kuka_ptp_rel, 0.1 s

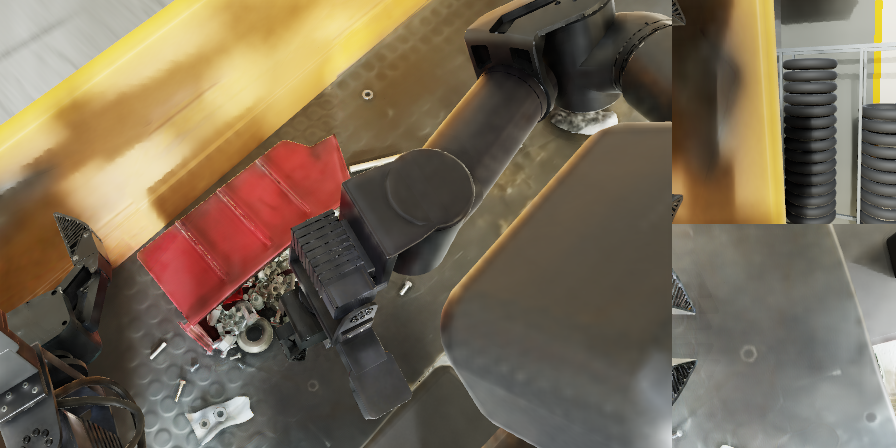R joints -64 -27 95 -128 34 25 85, 250 49 51, 4 13 -99, 25 96 14, 31. L joints 2 9 13 -157 22 75 -1, 485 225 270, 95 -16 -28, -16 -99 2, 103. Camera 117 129 789, 29 -27 -92, -67 -74 0

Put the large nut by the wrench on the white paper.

R: PTP_REL {A1 -0.95, A2 -2.65, A3 0.73, A4 -1.57, A5 -0.80, A6 -0.25, A7 -0.78}
R: GRIP(32.1)
